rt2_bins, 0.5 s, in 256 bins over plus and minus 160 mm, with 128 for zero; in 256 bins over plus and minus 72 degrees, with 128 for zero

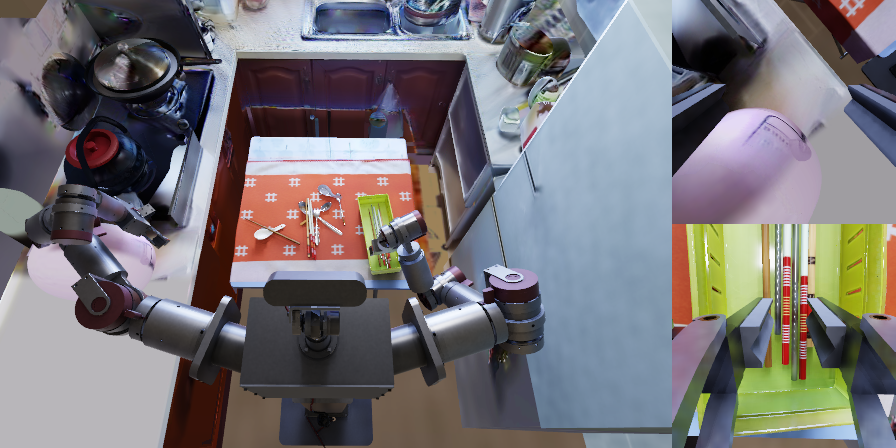R 353 -203 34, 32 -9 -94, 13 -98 14, 26. L 299 484 275, 27 2 -96, -66 -72 -20, 82. Camera -200 -30 1222, 49 0 -87, 1 -100 1

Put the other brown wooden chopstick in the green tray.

0 128 129 155 128 129 129 205 128 128 128 128 128 128 1
